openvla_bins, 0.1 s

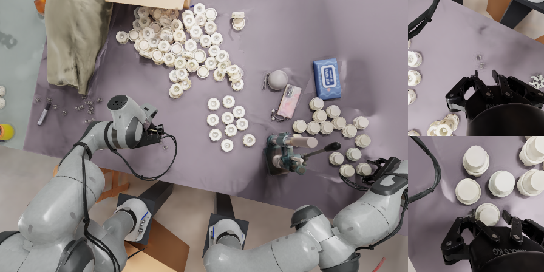R 794 162 963, -15 -14 98, 59 -80 -3, 78. L -238 6 954, 13 35 93, -97 23 6, 46. Camera 1025, -6 -1 -100

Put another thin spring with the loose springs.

127 128 116 128 129 128 231 129 132 138 128 128 124 133
